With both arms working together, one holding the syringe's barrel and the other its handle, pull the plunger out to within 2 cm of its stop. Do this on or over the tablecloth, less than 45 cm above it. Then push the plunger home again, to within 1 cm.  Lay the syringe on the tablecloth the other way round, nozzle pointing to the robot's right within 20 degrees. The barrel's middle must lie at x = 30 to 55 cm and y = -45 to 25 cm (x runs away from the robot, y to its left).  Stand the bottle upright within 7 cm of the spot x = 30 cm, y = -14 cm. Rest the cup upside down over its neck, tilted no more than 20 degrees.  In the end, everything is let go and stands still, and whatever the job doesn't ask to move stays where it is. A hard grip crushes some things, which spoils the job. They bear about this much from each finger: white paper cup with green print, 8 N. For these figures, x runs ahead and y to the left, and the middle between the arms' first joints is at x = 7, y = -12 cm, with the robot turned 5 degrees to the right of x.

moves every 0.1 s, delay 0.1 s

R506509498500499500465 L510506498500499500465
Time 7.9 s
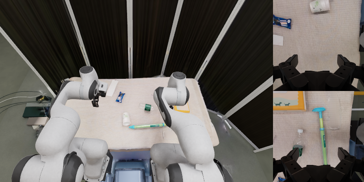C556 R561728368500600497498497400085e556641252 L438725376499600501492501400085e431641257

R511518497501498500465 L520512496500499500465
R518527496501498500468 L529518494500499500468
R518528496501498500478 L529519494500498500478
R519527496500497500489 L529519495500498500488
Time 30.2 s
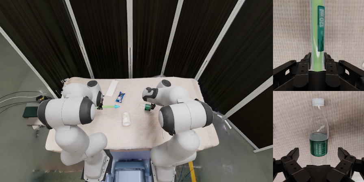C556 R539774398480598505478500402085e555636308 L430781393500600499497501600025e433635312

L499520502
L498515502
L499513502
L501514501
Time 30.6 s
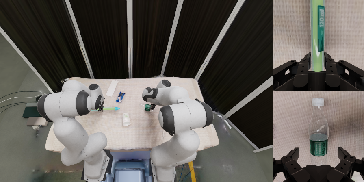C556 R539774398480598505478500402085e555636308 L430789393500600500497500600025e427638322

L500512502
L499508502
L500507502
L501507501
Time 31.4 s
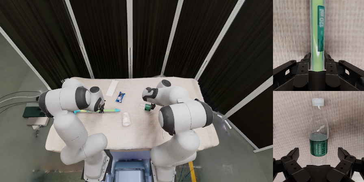C556 R539774398480598505478500402085e555636308 L430797393500600500497500600025e424642329

L501502501
L500502501
L500502501
L500502501
L500502501
L500502501
L500502501
L500502501
L500502501
L500502501
L500502501
L500502501
R498510501 L500502501500500500525
R496519501 L500502501500500500525
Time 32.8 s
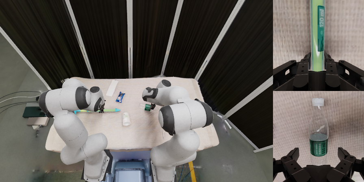C556 R538774398480598505478500402085e554636309 L430797393500600500497500600025e424641329

R494530503 L500491501500500500525
R494533504 L500480501500500499517
R495525504 L500468500500500500508
R497516503 L501469497
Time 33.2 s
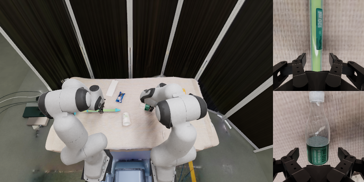C556 R536785398480598504478500402085e552639318 L430792394500600500497500600050e426640325

R497508503 L502474498
R498508503 L501481499
R499507502 L499488499
R500507502 L500490499
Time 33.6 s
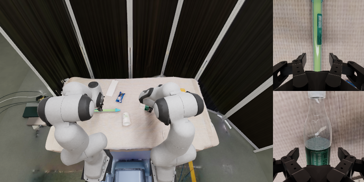C556 R535789398480598504478500402085e551641322 L430782394499600500497500600050e432636314

R499505502 L501490499
R499507502 L501489499
R499507502 L501491499
R500505502 L501493499
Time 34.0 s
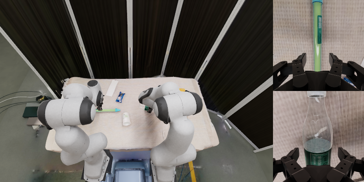C556 R535791398480598504478500402085e551642324 L430778393499600500497500600050e434635310

R500504502 L501493499
R500505502 L501491500
R499505502 L500493500
R500503502 L500497500
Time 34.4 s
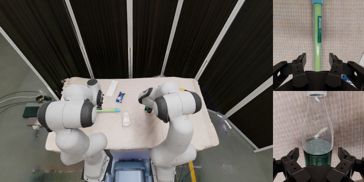C556 R534793398480598504478500402085e551643325 L430775393499600500497500600050e435634308

hold
hold
hold
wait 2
R500501500500499500460 L500500500500512499528
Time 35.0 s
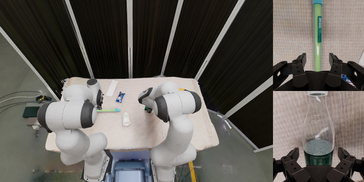C556 R534793399480598505478500402085e550643326 L430775393500600500497500600050e436634307

R500500500500499500460 L500500500500525500528
R500500500500500500460 L500500500500538500524
R500500500500500500460 L500500500500548500515
R500489499499501500460 L499500500500550499506
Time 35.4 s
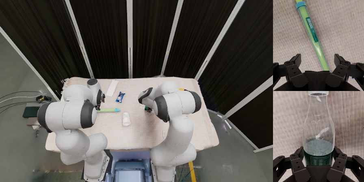C556 R534793399480598505479500402059e551643325 L430774393500600500542500591075e435634307

R500478498498501500460 L498500500500550500500
R498469488493506499460 L499500500500550500500
R496469479488511498460 L500500500500550500500
R495478473485512497490 L499500500500550500500
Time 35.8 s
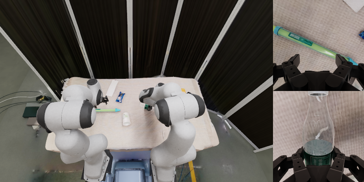C556 R534784396480598499472494404056e552640319 L430774393500600500594500535077e435634307

R495484474486512497490 L499501500500550500500
R495490473486512497490 L499501500500549500500
R493491473486512497490 L498501500500549500500
R492491473486512498490 L498500501500550500500
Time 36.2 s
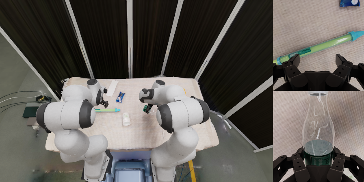C556 R531779385482597482455476414056e553637311 L430775393500600500592500460077e434634307

R493492475486512498490 L499500501500550500500
R493493475486512497490 L499500501500550500500
R491493476486512497490 L499500501500550500500
R490492477486513498490 L499500501500550500500
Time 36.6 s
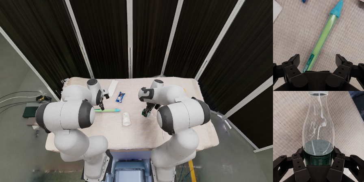C556 R528776374481592466439461431056e553636310 L430774393499600500537500407077e434634307

R490492477486513498490 L499500501500550499500
R491493479486512498490 L509499496500536499500
R490493479486512498490 L519498492500522500500
R490494481486512498490 L530496487500518500500
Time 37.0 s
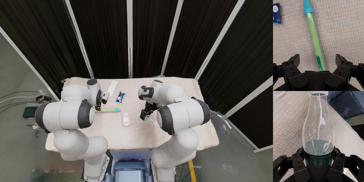C556 R524773365476584452426452453056e553636310 L432774392500600500476500403077e434634306

R490493481486512498490 L531494486500518500500
R490493482486513498490 L529494486500517500500
R490493482486513498490 L530495487500517500500
R490494483486512497490 L531495487500518500500
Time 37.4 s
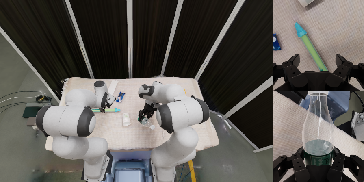C556 R519770357468574440418447478056e552637312 L445773387500600500451500413077e436633300

R490494484486512497490 L530495487500518500500
R489494485486512498490 L529495486500517500500
R490493486486512498490 L530495486500517500500
R491494486485512498490 L531495486500518499500
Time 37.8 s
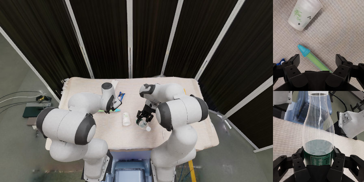C556 R515768350459562433415448505056e552638314 L458771382499600500429499430077e438633295

R490495486486512498490 L530495487500518499500
R490495487486513498490 L530496486500517500500
R491495487486513498490 L530497486500517500500
R491495488486512498490 L531499486500518500500
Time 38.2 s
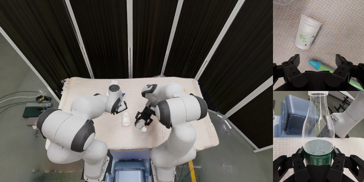C556 R510766344448549430416455531056e552639317 L471769376500600500412500452077e438633292

R492497489486512498490 L530502488500517500500
R491498490486512498490 L523509491500517500500
R492498490486512498490 L518516494500518500500
R493500491486512498490 L507519499500513500500
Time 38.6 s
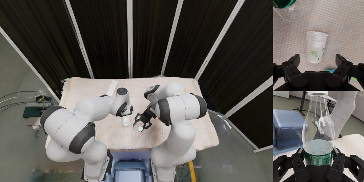C556 R507765340436536432423466554056e553640320 L483771371500600500403500477077e439633294

R492502492486513498490 L502518501501507500500
R493505494486513498490 L500510502501503500500
R494507494486512498490 L499503501
R495510497486512498490
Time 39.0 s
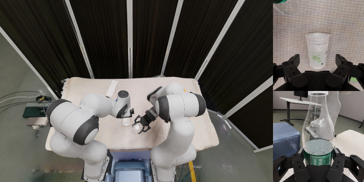C556 R503766337425526439435482573056e553642324 L484777371500600500401500487077e441634301

R495512500486512498490
R497514502489509498490
R499512502494505499490
R499510502496503499490
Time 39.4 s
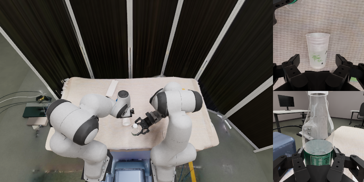C556 R502772337417518448446497584056e553647332 L484777371500600500401500487077e441634300

R500505501
R500505500
R500505500
R500507499
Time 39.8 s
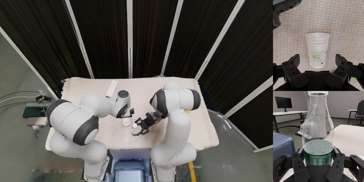C556 R502774338416517449448499585056e553649335 L484777371500600500401500487077e441634300

R500508499
R500507500
R500504500
R500503499
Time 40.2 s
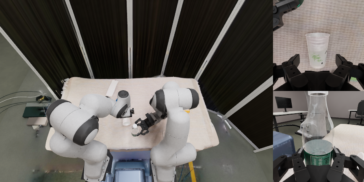C556 R502777338416517449448500585056e553651337 L484777371500600500401500487077e441634301

R500503499
R500503499
R500503499
R500503499
R501503499
R501503499
R500503499
R500503499
R500503499
R500503499
R500503499
R500503499
R500503499 L500511500
R500503499 L500521500
R501503499 L501530500
R501503499 L501528501
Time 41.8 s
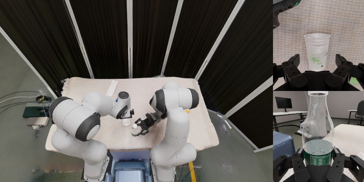C556 R502777338416517449448499585056e553651338 L484782371500600500401500487077e443635305

R500503499 L501520501
R500503499 L501516501
R501503499 L500514501
R501503499 L500513501
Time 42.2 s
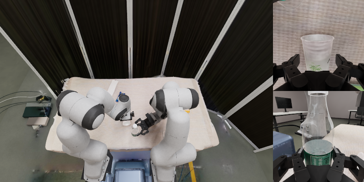C556 R502777338416517449448499585056e553651338 L484790371500600500401500487077e445637316

R500503499 L501510501
R500503499 L501508501
R501503499 L501508500
R501503499 L500509500
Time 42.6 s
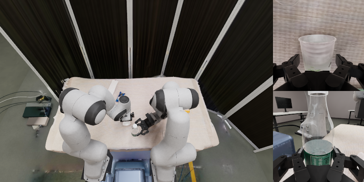C556 R502777338416517449448499585056e553651338 L484794371500600500401500487077e445639321

R500503499 L501509500
R500503499 L501508501
R501503499 L500505501
R501503499 L500503501
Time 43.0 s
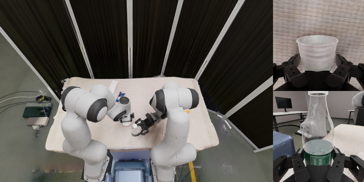C556 R502777338416517449448499585056e553651338 L484797371500600500401500487077e446640324

R500503499
R500503499
R501503499
R501503499
R500503499
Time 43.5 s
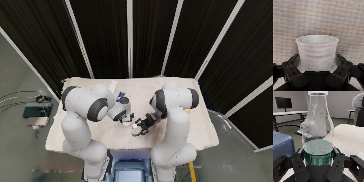C556 R502777338416517449448499585056e553651338 L484797371500600500401500487077e446640324

R500503499
R501503499
R501503499
R500503499
R500503499
R501503499
R500503500500500499529 L500500500500500500480
R500503500500500499529 L500500500500500500480
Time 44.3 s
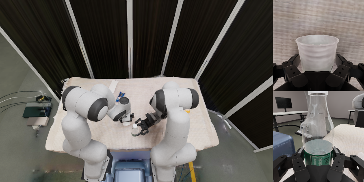C556 R502777338416517449448499585056e553651338 L484797371500600500401500487076e447640325

R510501505500500499529 L500500500500500500483
R520496510500499501521 L500500500500500500493
R530491516499499501512 L500489500
R532491517 L500478500501499501500
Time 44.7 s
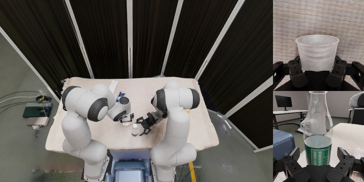C556 R506777341416518449448499586083e555651338 L484797371500600500401500487057e446640323

R530490515 L498467500505495506500
R529489514 L496465499510492510500
R530486513503497498500 L497467499512492512500
R531485512507495496500 L496467500512491512500
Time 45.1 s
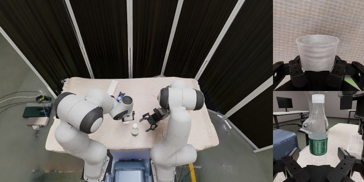C556 R519774348416518449448499585085e559651338 L484785372491599509403493478057e443635309

R529480511509493494500 L496466499512491512500
R528480509508493493500 L498465499512491513500
R528480508508493494500 L498466498512491513500
R528479507508494494500 L498466499512491512500
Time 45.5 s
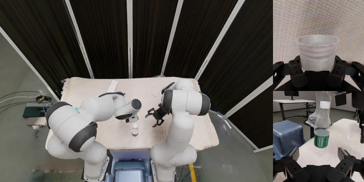C556 R531767354423532445440492579085e561645329 L483771372471593524409481463057e441633295

R527477505508494494500 L497466499512491512500
R527475504509493494500 L497465498512491512500
R526475504509493494500 L498465498512491512500
R526475505508493494500 L498465497511492512500
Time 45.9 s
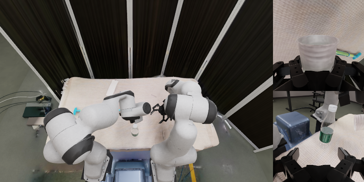C556 R542758357431546444432486572085e563639318 L482756372452581534419474448057e441634287

R526475504508494494500 L498465497511491512500
R526475504508494493500 L499464497512491512500
R526476503508494493500 L501466494512491512500
R526476503508493494500 L502468491511491512500
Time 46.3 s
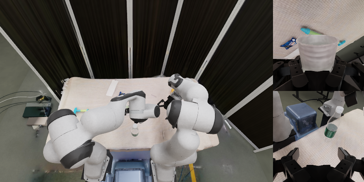C556 R552748361441560445424483563085e563636307 L482741370435565540431472433057e442634286

R526476504508493494500 L504473488511491512500
R527475505509494494500 L507477485511491512500
R526475504509494494500 L508485483511491512500
R526476503508494494500 L508489482511490512500
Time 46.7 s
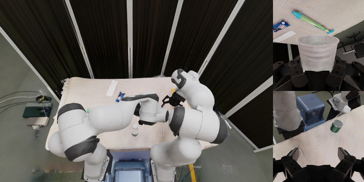C556 R563739364452572450417481553085e564634298 L484731365421546540445474421057e448635294

R524479503508493494500 L508493482511490512500
R521481503508493494500 L509495481511491512500
R518484501506496495500 L510496481512491511500
R515487501504498496500 L509497480512491512500
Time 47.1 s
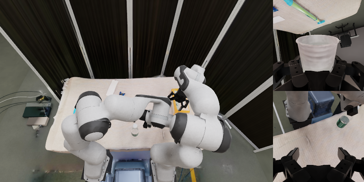C556 R572730367462581455411482543085e564633291 L487728358409525534461481410057e458640312

R509493500 L510498481511490512500
R504498498 L510499480511490512500
R500500496 L510498479511490511500
R501500497 L510497479510491511500
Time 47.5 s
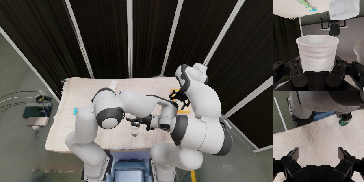C556 R575728368465583457410483541085e563633289 L491728351403503525475492403057e471650325

R501499498 L507498486506494506500
R501499498 L506498489503496504500
R501499498 L504496488502496502500
R501499498 L506498486502496503500
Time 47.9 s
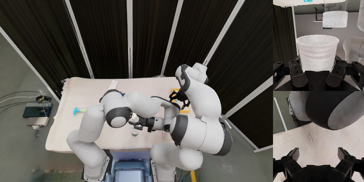C556 R575728368465583457410483541085e563633289 L494728346402493517483499401057e478657328

R501499498 L505501491501498502500
R501499498 L503499494
L502498493
L503497491
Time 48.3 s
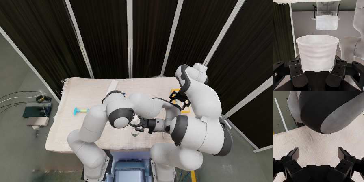C556 R575728367465583457410483541085e564633288 L496729343402490515485501401057e481659328

L503498491
L504499492
L502499494
L501499496
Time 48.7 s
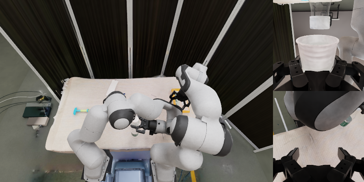C556 R575728367465583457410483541085e564633288 L497729340402491515485501401057e482659327

L500498498
L500498498
L500498498
L500498498
L499498498
L500498498
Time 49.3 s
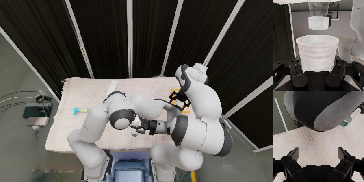C556 R575728367465583457410483541085e564633288 L497729340402490515485501401057e482660328

hold
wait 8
L500510501
L500520501500500501500
L500531501
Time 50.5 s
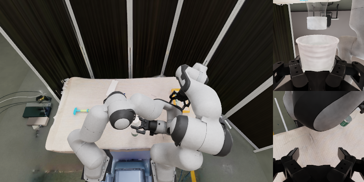C556 R575728367465583457410483541085e564633288 L497730340402490515485500401057e483661328

L501534501
L503531501
L503525501
L502519501
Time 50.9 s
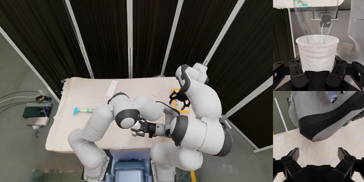C556 R575728367465583457410483541085e564633288 L497743339402489514486500401057e487667331

L501516502
L501514502
L501513501
L501510501
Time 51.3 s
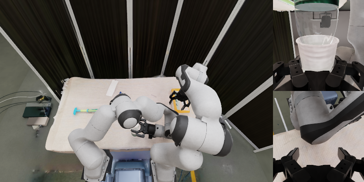C556 R575728367465583457410483541085e564633288 L497749340402489514486500401057e490671332

L501508501
L501508502
L501509501
L501510501
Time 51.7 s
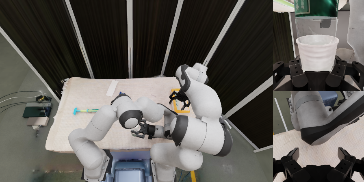C556 R575728367465583457410483541085e564633288 L497752339402489514486500401057e491673332

L501508501
L501505502
L501502502
L501501501
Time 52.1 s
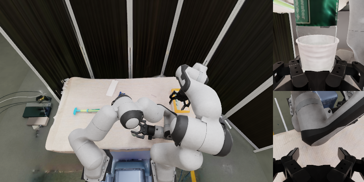C556 R575728367465583457410483541085e563633288 L497754340402489514486500401057e492674333

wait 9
R500500501506496497500 L501500500500500501528
R500501501511492494500 L500500500500500501528
R499500499513491491500 L510496498500500501525
R500501498513492492500 L521490497500500500515
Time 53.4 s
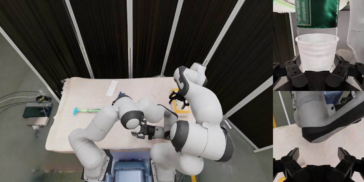C556 R575728368473589464407485532085e563633281 L498755340402489515485500401074e493675332

R502502500513492492500 L530486495500500500506
R501502499511492493500 L528487495
R500502499507495495500 L518492496
R500501500503498498500 L514494498
